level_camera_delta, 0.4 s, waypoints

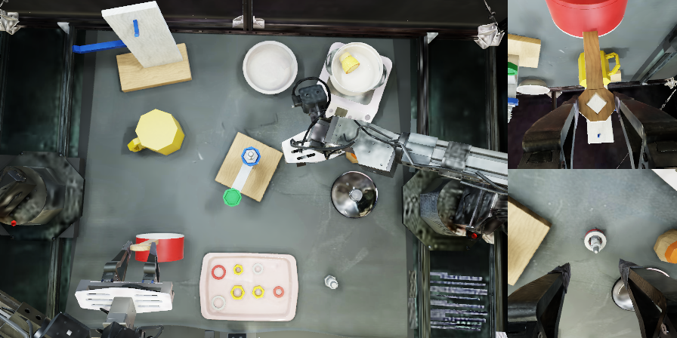R 138 780 103, -2 100 1, 97 1 24, 49. L -201 670 -90, 0 76 65, -100 -1 2, 36. Camera 860, 1 100 9, 100 -1 0

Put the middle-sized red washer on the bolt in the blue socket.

R502509501499500498501 L500500500500500500464
